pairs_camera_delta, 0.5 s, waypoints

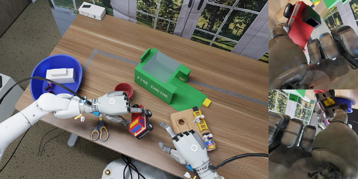R 104 162 825, -46 -25 86, 1 96 29, 63, tips -65 -126 235, -62 -203 236, -23 -142 136, -2 -144 133, 17 -151 126. L 11 109 908, 62 28 73, 70 -62 -36, 52, tips -83 133 221, -85 198 222, -45 148 126, -24 150 123, -4 157 116. Camera 1034, 0 -46 -89

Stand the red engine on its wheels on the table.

R: position x=+43 y=+11 z=+23 rotation rx=+2.0 ry=+6.1 rz=-21.1 grip=-17 thumb thumb_x=+4 thumb_y=-8 thumb_z=+0 index index_x=+4 index_y=+10 index_z=+0 | L: position x=+16 y=+1 z=+27 rotation rx=+13.8 ry=-3.4 rz=+16.4 grip=-46 index index_x=+0 index_y=+0 index_z=+0 little little_x=+0 little_y=+0 little_z=+0
